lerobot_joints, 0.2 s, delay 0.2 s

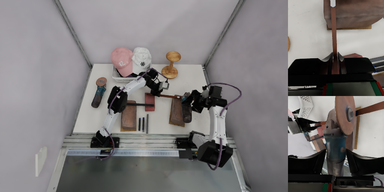R joints -17 58 55 -60 -32 19, 214 -267 186, 52 38 -76, -30 -76 -58, 71. L joints -39 134 116 -48 40 54, 355 -93 87, -16 -71 -69, -98 21 1, 14. Camera -178 15 964, 51 2 -86, 1 -100 -1
{"right_j1.pos": -17.4, "right_j2.pos": 57.6, "right_j3.pos": 54.7, "right_j4.pos": -60.5, "right_j5.pos": -31.6, "right_j6.pos": 18.7, "right_grip.pos": 82, "left_j1.pos": -39.3, "left_j2.pos": 133.6, "left_j3.pos": 116.0, "left_j4.pos": -48.3, "left_j5.pos": 40.3, "left_j6.pos": 53.7, "left_grip.pos": 16}

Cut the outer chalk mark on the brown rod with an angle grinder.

{"right_j1.pos": -15.8, "right_j2.pos": 61.2, "right_j3.pos": 63.6, "right_j4.pos": -65.1, "right_j5.pos": -27.6, "right_j6.pos": 18.5, "right_grip.pos": 36, "left_j1.pos": -39.4, "left_j2.pos": 133.3, "left_j3.pos": 114.7, "left_j4.pos": -47.8, "left_j5.pos": 39.4, "left_j6.pos": 53.6, "left_grip.pos": 0}
